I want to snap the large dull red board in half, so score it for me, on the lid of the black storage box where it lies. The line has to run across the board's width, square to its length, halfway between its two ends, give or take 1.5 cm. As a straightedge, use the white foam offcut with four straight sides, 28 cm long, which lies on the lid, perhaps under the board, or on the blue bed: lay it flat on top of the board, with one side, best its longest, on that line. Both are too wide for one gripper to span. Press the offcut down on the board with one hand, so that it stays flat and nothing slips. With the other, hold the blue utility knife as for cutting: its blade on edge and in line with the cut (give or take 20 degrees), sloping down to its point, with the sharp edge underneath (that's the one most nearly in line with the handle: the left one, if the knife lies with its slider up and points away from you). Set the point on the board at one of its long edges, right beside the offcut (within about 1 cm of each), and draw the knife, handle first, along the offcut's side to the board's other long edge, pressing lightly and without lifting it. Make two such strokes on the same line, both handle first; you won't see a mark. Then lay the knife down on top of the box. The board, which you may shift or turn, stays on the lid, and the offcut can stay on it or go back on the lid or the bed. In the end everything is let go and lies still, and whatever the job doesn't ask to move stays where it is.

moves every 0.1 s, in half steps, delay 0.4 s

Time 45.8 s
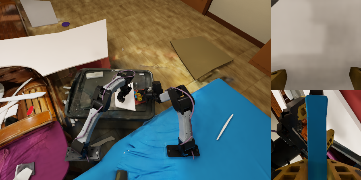C556 R507735388408536514522579443021 L487754396501600500542500591080

R517574441453506484490 L470604449473498515500
R516570421453504484490 L473604447473500515500
R517568399449504485490 L473604447473500515500
R518564385445502485490 L471604447473500515500
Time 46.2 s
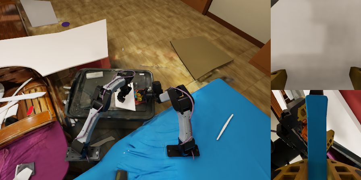C556 R507735388408535514522579443021 L487754396501600500542500591080

R518562385443502485490 L470604449473498515500
R517562395443504483490 L471604447473498515500
R517562399445504483490 L471602447473500515500
R519562401445506483490 L473602447473500515500
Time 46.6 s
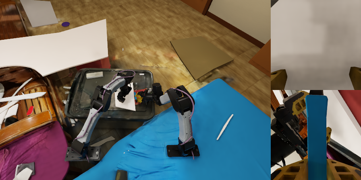C556 R507736384408535515522581445021 L487754396501600500542500591080

R521562401447506483490 L473604447473500515500
R523562403447506483490 L471602447473498515500
R523562403447506483490 L470602449473498515500
R525562405447506481490 L470604449473498515500
